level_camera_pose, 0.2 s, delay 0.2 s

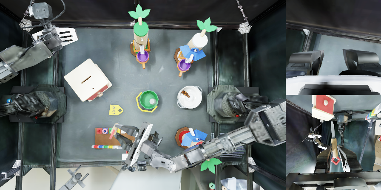R -74 563 -89, -83 35 43, -40 15 -90, 17. L -309 648 295, -12 77 63, 98 1 18, 34. Camera 852, 3 100 6, 100 -3 0
R482641228417535543460515410017 L423662324488577563598501518034

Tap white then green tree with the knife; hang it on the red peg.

R480644192419547536448473419002
